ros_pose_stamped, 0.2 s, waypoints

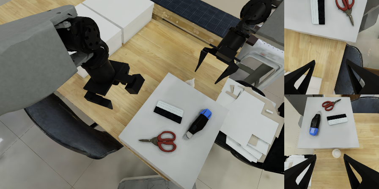R 536 -112 160, -47 40 -79, 67 75 -1, 76. L 471 200 169, -15 -26 -95, -87 48 0, 88. Camera 277 169 578, 42 -10 -90, -8 -99 8
right_pose: {position: {x: 0.5359, y: -0.1117, z: 0.1598}, orientation: {x: -0.338, y: -0.882, z: -0.112, w: 0.307}}
right_gripper: {position: 0.0757}
left_pose: {position: {x: 0.4711, y: 0.1998, z: 0.1694}, orientation: {x: 0.502, y: -0.851, z: 0.077, w: 0.133}}
left_gripper: {position: 0.0875}

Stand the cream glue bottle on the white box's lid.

right_pose: {position: {x: 0.5755, y: -0.1087, z: 0.1360}, orientation: {x: -0.328, y: -0.886, z: -0.110, w: 0.308}}
right_gripper: {position: 0.0768}
left_gripper: {position: 0.0883}
